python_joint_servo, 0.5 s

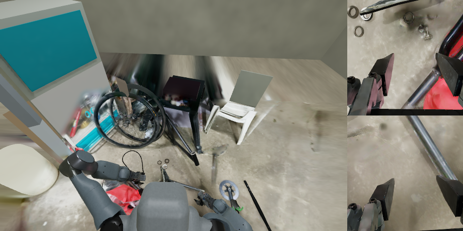R joints -85 31 4 102 20 -14 -15, 300 -247 121, 42 41 -81, 77 -63 8, 56. L joints 127 46 -41 -112 -50 3 2, 382 204 260, 22 -35 -91, -97 2 -25, 52. Camera -83 -20 1555, 68 0 -73, 2 -100 3
right.servo_j([-1.491, 0.545, 0.073, 1.772, 0.350, -0.246, -0.264])
right.gripper.move(0.056)
left.servo_j([2.212, 0.809, -0.708, -1.963, -0.874, 0.046, 0.030])
left.gripper.move(0.052)

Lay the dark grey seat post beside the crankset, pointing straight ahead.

right.servo_j([-0.982, 0.819, -0.216, 1.584, 0.050, -0.392, -0.556])
right.gripper.move(0.057)
left.servo_j([2.138, 0.751, -0.661, -1.977, -0.855, 0.033, 0.071])
left.gripper.move(0.053)
